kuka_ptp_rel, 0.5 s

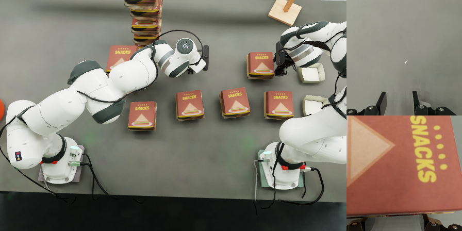R joints -21 20 14 -139 44 157 -136, 489 -540 33, 12 34 -93, 99 -5 11, 64. L joints -73 57 25 -82 -18 151 43, 493 -105 40, 31 -16 -94, -95 -1 -31, 40. Camera -222 -20 1242, 33 1 -94, 3 -100 0

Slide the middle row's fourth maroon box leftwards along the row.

R: PTP_REL {A1 5.24, A2 0.54, A3 4.70, A4 -0.81, A5 3.43, A6 5.12, A7 5.82}
R: GRIP(64.2)
L: PTP_REL {A1 0.29, A2 -0.08, A3 -0.36, A4 -0.02, A5 0.48, A6 0.12, A7 -0.24}
L: GRIP(39.3)
